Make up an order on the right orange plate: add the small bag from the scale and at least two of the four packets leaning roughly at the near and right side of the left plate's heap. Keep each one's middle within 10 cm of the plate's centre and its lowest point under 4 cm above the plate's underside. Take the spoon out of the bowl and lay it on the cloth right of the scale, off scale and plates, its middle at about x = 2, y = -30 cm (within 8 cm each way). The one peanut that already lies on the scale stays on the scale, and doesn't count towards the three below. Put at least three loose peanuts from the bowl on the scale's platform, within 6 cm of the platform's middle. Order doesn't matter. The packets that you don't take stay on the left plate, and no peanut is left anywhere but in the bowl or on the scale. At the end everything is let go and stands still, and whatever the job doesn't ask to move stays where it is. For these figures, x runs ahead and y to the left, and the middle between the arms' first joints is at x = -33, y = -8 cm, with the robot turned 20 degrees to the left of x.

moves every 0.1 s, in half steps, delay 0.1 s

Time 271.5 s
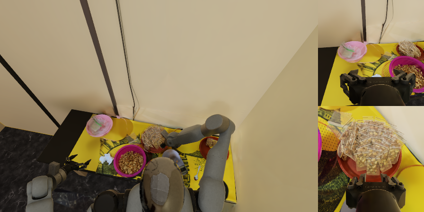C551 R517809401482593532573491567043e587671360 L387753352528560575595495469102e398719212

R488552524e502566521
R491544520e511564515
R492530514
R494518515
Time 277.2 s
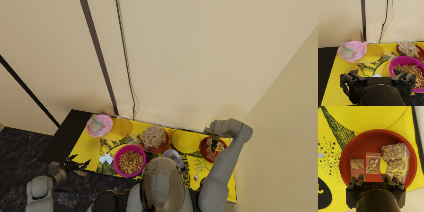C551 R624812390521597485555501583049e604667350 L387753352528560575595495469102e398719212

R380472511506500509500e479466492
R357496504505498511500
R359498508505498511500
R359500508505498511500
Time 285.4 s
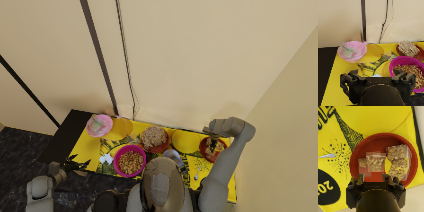C551 R619804387520597485555501583056e602659346 L387753352528560575595495469102e398719212

R479424519501498498520
R487448515501500498505
R494478501
R500492500
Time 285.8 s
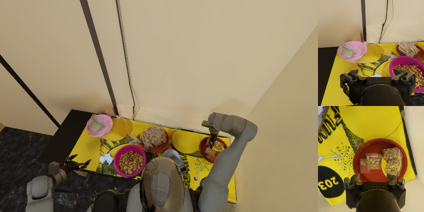C551 R616790391521597486555500584080e598650343 L387753352528560575595495469102e398719212

hold
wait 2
L508508503499510504500
L518514506499518509500
L533528509497532515487e455440525
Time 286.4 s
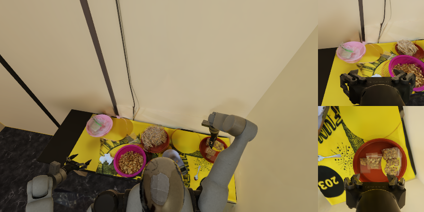C551 R616790391521597486555500584080e597650342 L388754353530561574593497465102e396717213

L545538512495544521487e441432542
L550548513492552526480
L553548515494554525487
L554548517494556525482
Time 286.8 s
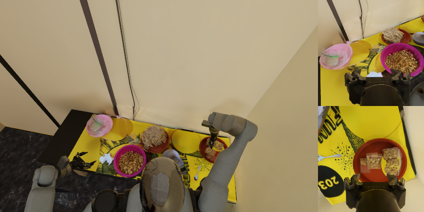C551 R616790390521597486555500583080e597650342 L398762356541569560576509436084e385708222

L554548517492556526487e442496586
L554546517494554525481e445502591
L555544519495554524487
L554546517494556525482
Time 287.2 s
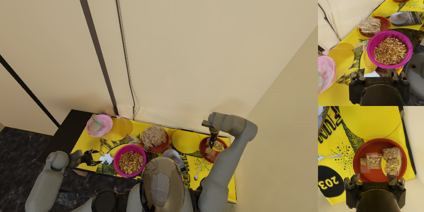C551 R616790390521597486555500584080e597650342 L410771359547580538542518411063e373705241

L553546515493556527488
L553548515493556527482
L554548517494556525487
L551546514494556525474
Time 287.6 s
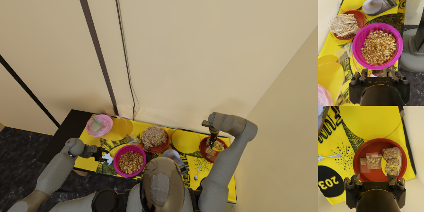C551 R616790390521597486555500584080e597650342 L421781363541590516499518402043e365702264

L547546514494554525480
L547554514494554525487
L545560512494554525500
L544580511493550524500
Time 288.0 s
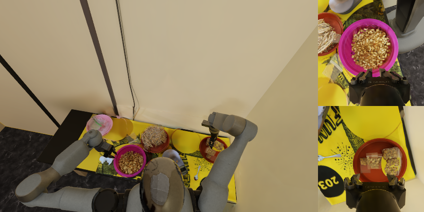C551 R616790390521597486555500584080e597650342 L431792365526596499458511410021e365701291

L541596512494546523500e541480639
L528580505494534515500e539474608
L509552504496522512500
L501526506500510507500
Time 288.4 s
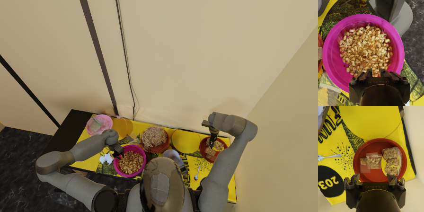C551 R616790390521597486555500584080e597650342 L439807367511599490433500426021e371698314

L501510498
hold
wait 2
L500516497
L502532494
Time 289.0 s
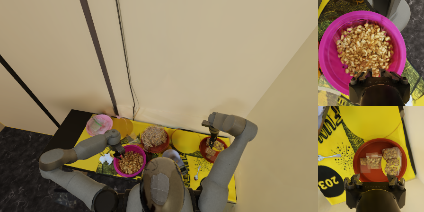C551 R616790390521597486555500584080e597650342 L439810367509599490431499428021e373698318

L501538491
L501534496e511492520
L501526498e511486520
L498518499
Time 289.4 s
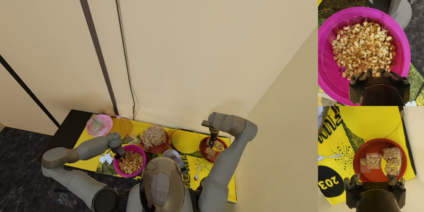C551 R616790390521597486555500584080e597650342 L440817366509599490431499428021e374699320

L499508502500498500479
L499504502500500500479
L499502502500500500488e504490508
L500502500500500500493e504490508
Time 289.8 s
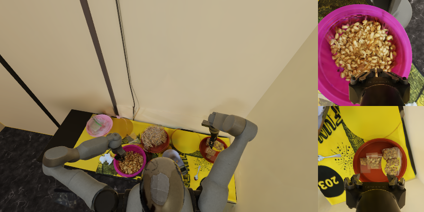C551 R616790390521597486555500584080e597650342 L439819366509599490431499428007e375698321

L500500500500500500493
L500500500500500500493
hold
L498482499
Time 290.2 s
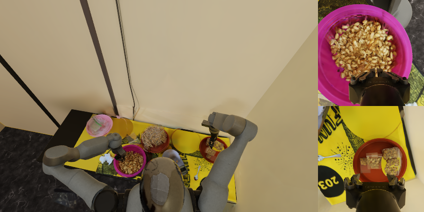C551 R616790390521597486555500584080e597650342 L440819366509599490431499428007e375697321

L498464499
L505424503
L508396503
L551402511501492496493
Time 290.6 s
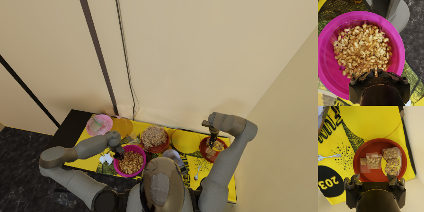C551 R616790390521597486555500584080e597650342 L439808366509599489431498427007e374694320

L590424512499482494493
L616460516499478494493
L624486519499474494493
L629500515496474495493
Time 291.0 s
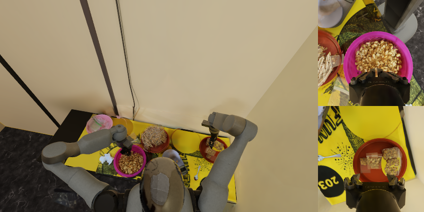C551 R616790390521597486555500584080e597650342 L457796369514599490443500418007e379691326

L628500520497474493493
L628500520497474493493
L627500519497472493493
L627498521499472494493e579500568
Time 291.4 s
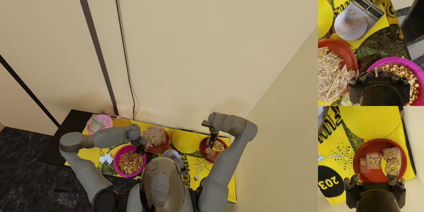C551 R616790390521597486555500584080e597650342 L484796372520597491460500408007e392692342

L627498521499472494493e590482566
L623498523499474494493
L620500524499474494493
L611508527500472497493e625434545
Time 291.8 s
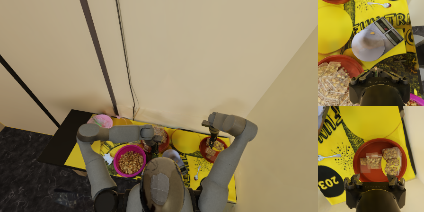C551 R616790390521597486555500584080e597650342 L512796375528596493480499402007e410689355

L606514526500472497493e618458534
L579532524501482498493
L558544519502494501493
L538558512e564514516
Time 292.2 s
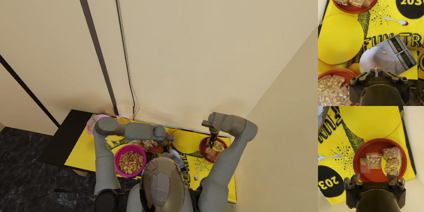C551 R616790390521597486555500584080e597650342 L531800379531595497495498400007e431683362

L530564509e564508513
L512558514
L510546510
L507530507
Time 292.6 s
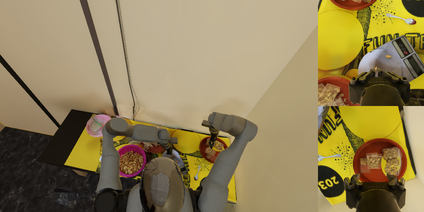C551 R616790390521597486555500584080e597650342 L537812379530595496495498400007e442687365

L501520506e522492501
L498510503501498498514e520480499
L495502507503500500513
L496502502502500501510
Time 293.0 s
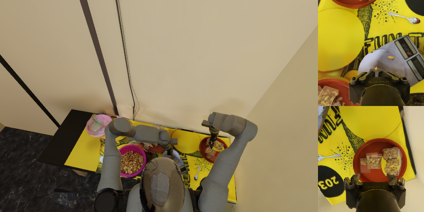C551 R616790390521597486555500584080e597650342 L538815380531595497496498400012e445688365

hold
hold
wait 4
L493484500
L488466499
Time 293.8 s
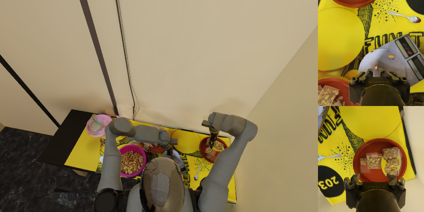C551 R616790390521597486555500584080e597650342 L538815380531595497496499400018e445686365

L476432500
L467410499
L432418499500498503500e447414467
L404438493499496504500e442416461
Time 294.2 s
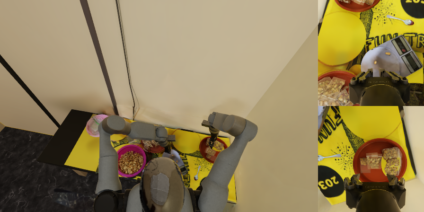C551 R616790390521597486555500584080e597650342 L531801381530595498497499400018e438676361

L379472491499494509500
L375492490499494509500
L372502488497494508500
L375500490498492506500e451452455
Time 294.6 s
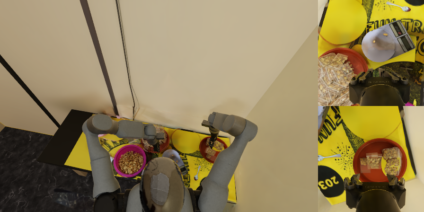C551 R616790390521597486555500584080e597650342 L507796380525597499501498400018e425664353

L375500490500492507500e462448453
L371500492500492510500
L371502492499492509500
L375500493498492506500
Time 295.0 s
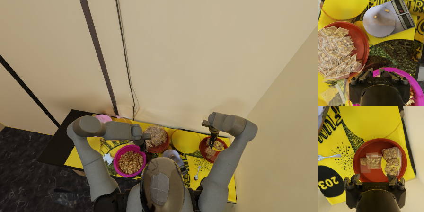C551 R616790390521597486555500584080e597650342 L481796379520598500507499400018e414656344

L375504493500492507500
L375506493500492507500e462480456
L410538492499494504500e481504489
L438570498499496504500
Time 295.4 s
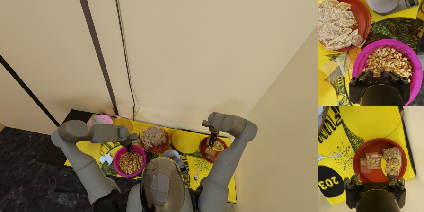C551 R616790390521597486555500584080e597650342 L457798378515599501512499401018e405654336

L472570495
L489552502
L499526504
L500508503
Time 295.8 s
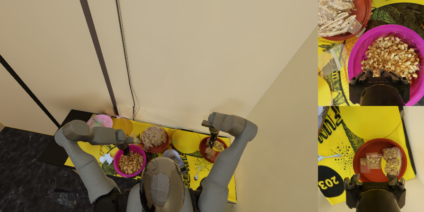C551 R616790390521597486555500584080e597650342 L451809377513599500513498401018e404660340

L502500504
L502500504
L502500504
hold
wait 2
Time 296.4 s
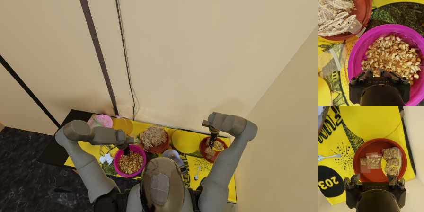C551 R616790390521597486555500584080e597650342 L451810378513599500513499401018e404661341

hold
L502514501
L503530502
L503536500
L504532501
L503524502
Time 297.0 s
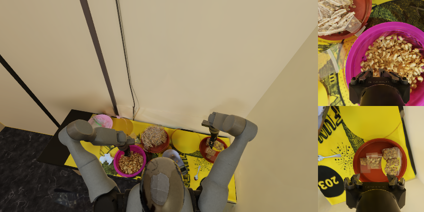C551 R616790390521597486555500584080e597650342 L452815378513599500513499401018e405664344

L503518502
L502510501500498500481
L500504500500498500481
L500502500500500500489
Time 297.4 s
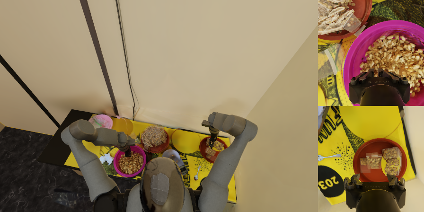C551 R616790390521597486555500584080e597650342 L453818378514599501513499401010e406667345

L498500499500500500492
L498500499500500500492
L498500499500500500492
L498482499
L500462500
L504422501
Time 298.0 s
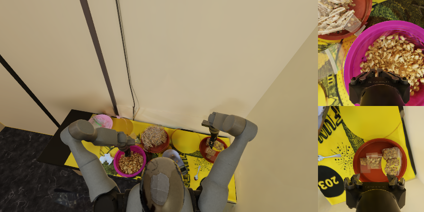C551 R616790390521597486555500584080e597650342 L452816378513599501513499401008e405665344

L507394497
L552406500501500496492
L594434498500500493492
L626468496501502491492
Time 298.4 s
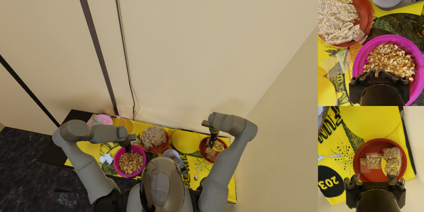C551 R616790390521597486555500584080e597650342 L459799379515599501514499401008e406655338

L632488500503502490492
L633502492500502490492
L634500497501502491492e580506547
L636500501501502491492e586504544
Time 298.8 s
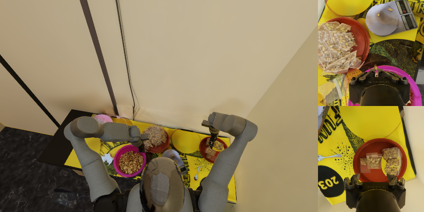C551 R616790390521597486555500584080e597650342 L485796378522598502514498401008e416656345

L634500504501502491492
L627504504501500491492
L625508503501500491492
L596526502500500493492
